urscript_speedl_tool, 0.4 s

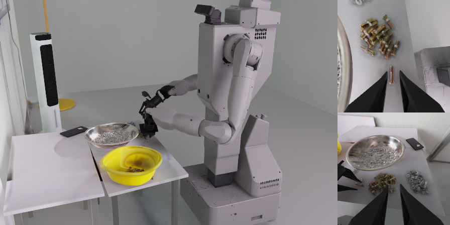R -172 754 2057, -75 54 -40, -47 0 88, 27. L -128 849 1901, -13 86 49, 97 0 25, 28. Camera 876, 0 34 94, 100 0 0

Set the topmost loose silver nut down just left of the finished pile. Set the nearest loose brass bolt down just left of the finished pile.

speedl(in_tool([0.000, 0.000, 0.000, 0.00, 0.00, 0.00]), a=5) # right
rq_move(176) # right
speedl(in_tool([-0.026, 0.027, -0.199, -0.01, 0.03, 0.01]), a=5) # left
rq_move(176) # left
